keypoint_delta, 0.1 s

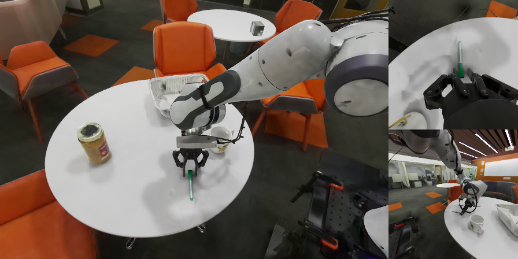R 32 694 442, 3 88 -47, -100 0 -6, 42. Camera 707, 5 71 70, 100 -7 0

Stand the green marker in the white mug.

R500500501459500497538500502
